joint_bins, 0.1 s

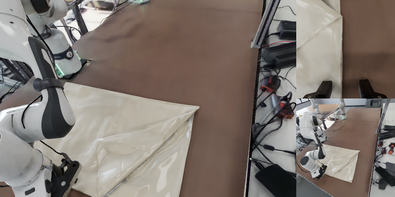R joints -40 48 -14 -84 13 130 -61, 454 -548 15, 0 1 -100, 8 -100 -1, 44. Camera 833 -556 642, -34 57 -75, 91 39 -11

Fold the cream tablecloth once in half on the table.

128 128 128 128 128 128 128 17
